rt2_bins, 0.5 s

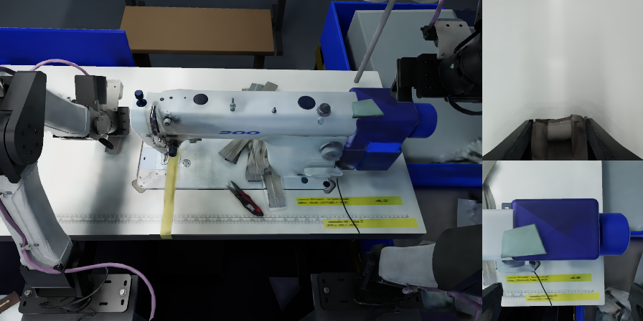R 276 -337 318, 47 -2 -88, -1 -100 2, 90. L 436 282 23, 65 -1 -76, -1 -100 0, 36. Camera -134 -1 758, 52 -4 -85, -2 -100 4

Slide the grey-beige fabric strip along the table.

0 128 128 128 128 128 128 0 130 128 127 128 128 128 164
